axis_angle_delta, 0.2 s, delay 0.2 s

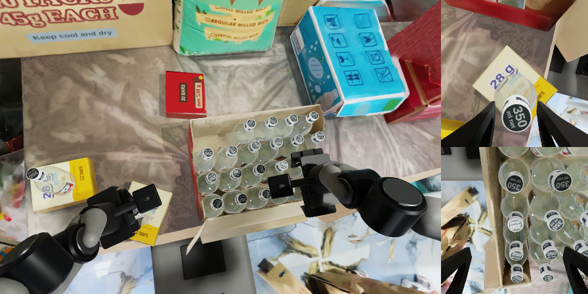R 303 -179 264, 0 0 -100, 100 0 0, 89. L 311 195 210, 11 -41 -91, -97 -26 0, 40. Camera 275 113 822, 24 -21 -95, -17 -97 17

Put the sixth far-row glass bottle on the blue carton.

right position: 1.6 -1.7 -0.4; rotation: 0.90 -0.14 -0.42 3.9
left position: -0.3 1.0 1.6; rotation: 0.20 0.97 0.14 0.7; gripper: 4.1
